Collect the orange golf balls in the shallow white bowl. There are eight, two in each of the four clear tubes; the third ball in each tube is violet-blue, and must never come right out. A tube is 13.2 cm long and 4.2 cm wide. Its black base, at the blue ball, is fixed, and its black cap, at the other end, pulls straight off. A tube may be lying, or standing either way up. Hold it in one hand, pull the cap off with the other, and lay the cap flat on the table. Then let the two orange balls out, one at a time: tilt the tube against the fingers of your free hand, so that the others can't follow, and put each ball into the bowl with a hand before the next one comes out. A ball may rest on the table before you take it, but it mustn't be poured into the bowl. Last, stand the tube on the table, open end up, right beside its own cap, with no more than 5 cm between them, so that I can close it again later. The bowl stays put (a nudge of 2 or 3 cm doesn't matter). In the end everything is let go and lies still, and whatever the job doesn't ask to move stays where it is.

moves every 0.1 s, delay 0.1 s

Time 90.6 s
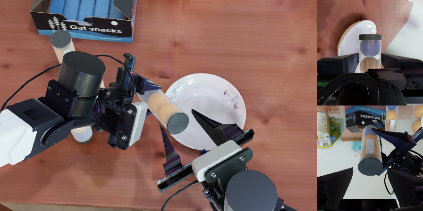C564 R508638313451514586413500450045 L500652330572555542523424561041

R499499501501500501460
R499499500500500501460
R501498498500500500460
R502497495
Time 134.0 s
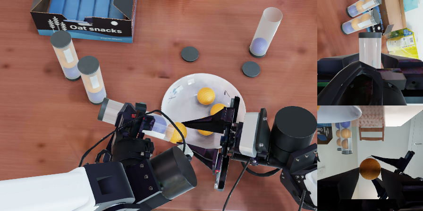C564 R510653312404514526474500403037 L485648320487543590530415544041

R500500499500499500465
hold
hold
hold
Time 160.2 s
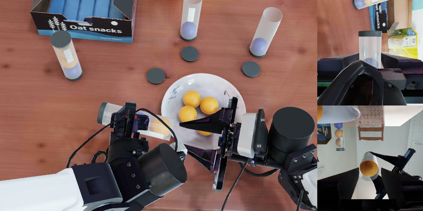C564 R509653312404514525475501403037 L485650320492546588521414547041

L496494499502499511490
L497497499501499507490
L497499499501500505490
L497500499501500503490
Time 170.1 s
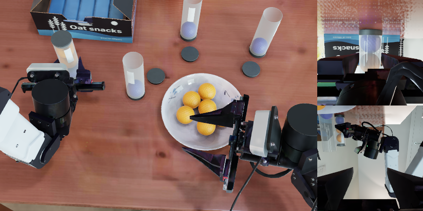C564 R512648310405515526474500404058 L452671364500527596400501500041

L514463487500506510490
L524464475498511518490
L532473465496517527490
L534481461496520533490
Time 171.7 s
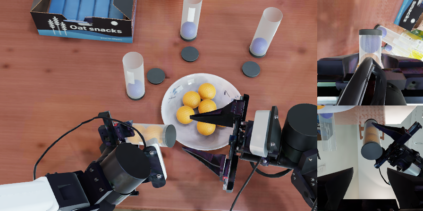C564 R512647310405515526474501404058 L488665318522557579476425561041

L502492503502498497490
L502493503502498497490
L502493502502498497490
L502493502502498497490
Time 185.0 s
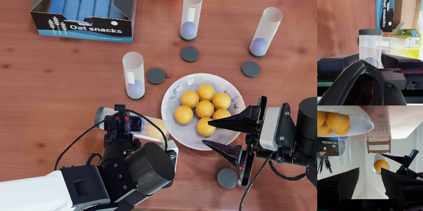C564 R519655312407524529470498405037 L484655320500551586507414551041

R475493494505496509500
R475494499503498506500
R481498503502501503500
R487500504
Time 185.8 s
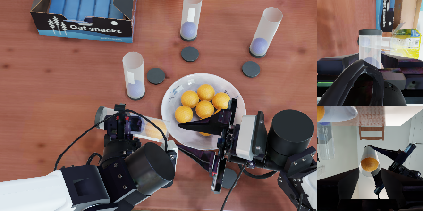C564 R508653311404514526474501404037 L484655320500551586507414551041

hold
hold
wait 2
L500498500501500502490
L500497500501500504490
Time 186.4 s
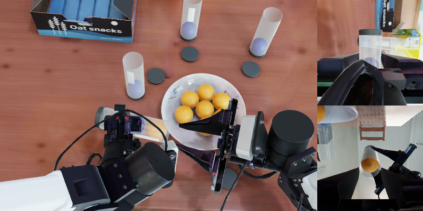C564 R508653311405514527473501404037 L484655320500551586507414551041

L500493500502499509490
L498491500503499514490
L497490499504499516490
L497489499504499517490
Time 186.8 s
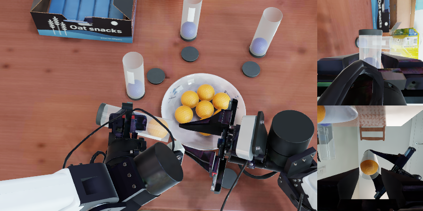C564 R508653311405514527473501404037 L485652320495548587516414548041

L498492499503500514490
L497494499503500510490
L497497499502500506490
L498498500501499504490
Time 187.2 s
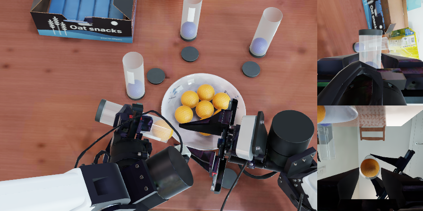C564 R508653311405514527473501404037 L485649320489544589527415545041

hold
hold
hold
hold
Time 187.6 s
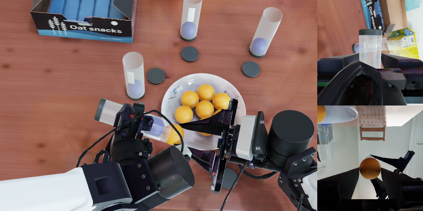C564 R508653311405514527473501404037 L485649320488543589528415545041

R499500500500499500463
R499500500500499500463
R500500499500499500465
R500500499500499500465
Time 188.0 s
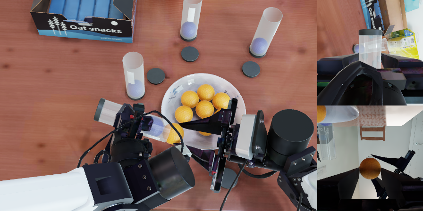C564 R508653312405514527473501404037 L484649320487543589529415545041

R500500499500500500465
hold
hold
hold
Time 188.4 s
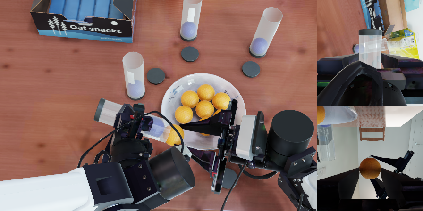C564 R508653311405514526473500404037 L484649320487543589529415545041

L499505500499500494490
L497510501497500487490
R504499500 L498514501496501482490
R508499499 L501514501496501479490
R516498497499500499490 L503514501495501479490
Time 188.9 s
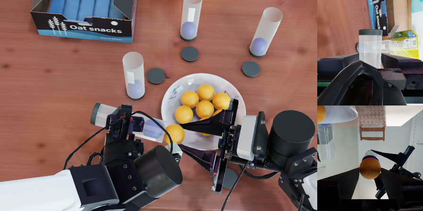C564 R509653311405514527473501404037 L482653320493547588517414548041

R522499494499500498490 L503513502495501478490
R520502498497503493490 L504511501496501481490
R515506503494507489490 L505509501497501485490
R508516515490514482490 L505504501499501490490
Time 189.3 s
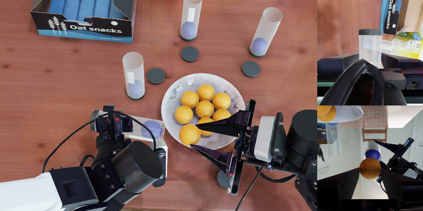C564 R516651311406518530470501405037 L482658321504553585498415553041

R504524523487519476490 L504500501499501494490
R500528523486521473490 L503498500500501497490
R499530520487520474490 L503499500
R499532515490515481490 L502499500
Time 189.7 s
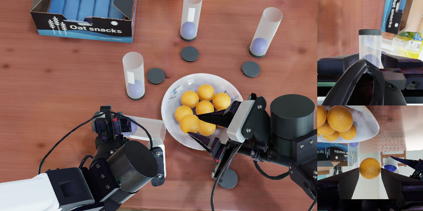C564 R516658319424548544449499414037 L483659321507553584494416554041

R499532510493511488490 L502499500
R498523506496506494490 L506499498499501496490
R498512505499503498490 L510500496497502494490
R498503504 L516500493494504486490
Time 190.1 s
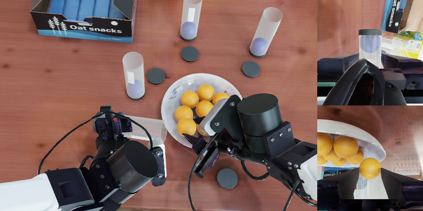C564 R516669322438563547440500420037 L484659320510554584491417555041

R499500503 L519501491492505480490
R499500502501500501514 L524501489488507470490
R500500501500500501512 L528500488485508464490
R501495500500500501509 L532499487484510459490
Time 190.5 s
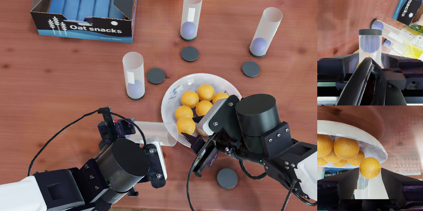C564 R515669322438562548439501421047 L492659316534559573470433568041

R503492498 L534498486483511457490
R510483496500501500500 L534496486484510457490
R516477495500503500500 L535493486484510457490
R529470500504510501512 L533494486486510460490
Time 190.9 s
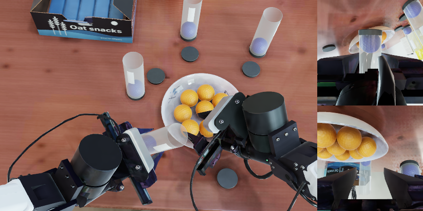C564 R518662322438560551438502422047 L503661310569547555453472584041

R540467504506517502512 L532492486487509462490
R549466511508523502506 L539495483492506472490
R554467515509525502500 L546498480496504482490
R551472515508523502500 L536506484499502491490
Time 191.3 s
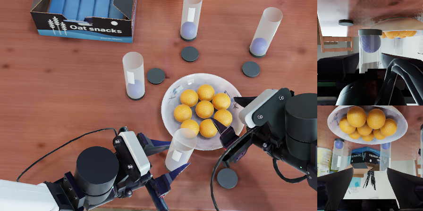C564 R533649324449552569422507437058 L515662304586529543455499590041

R546476514507520503500 L521514492500499496490
R536482511505515502500 L509518498
R529485508503511501500 L504516499
R519490505501506501500 L501510501
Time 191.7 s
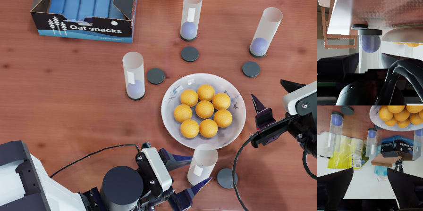C564 R550639329467543584409510460058 L523669300587526542456503590041

R513494503 L500507500
R505498501 L500503500
hold
L499501500500500500526
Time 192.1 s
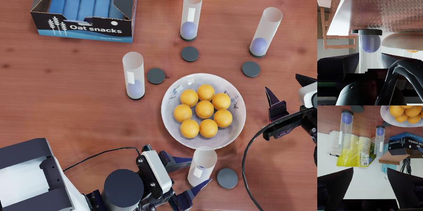C564 R553637329469542585408509462058 L523671301587524542456503590041

L499501499500500500526
L499501499501500500522
L499503499500500501505
L499502499
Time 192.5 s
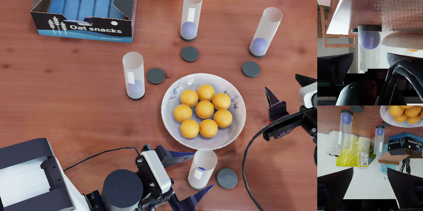C564 R553637329469543585408509462058 L523670301587524543456503590065

hold
hold
hold
hold
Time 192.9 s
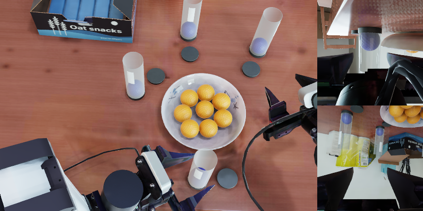C564 R553637329469543585408509462058 L523671300587525543456503590065

L495497498
L491494496
L482488491
L474484487
L465478497500497500500
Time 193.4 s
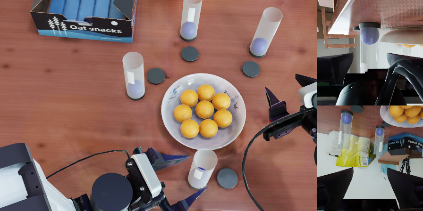C564 R553637329469543585408509462058 L518667298587524543456502590065

L460475508500493500500
L456473525499486501500
L454474536498482502500
L452476545498478503500
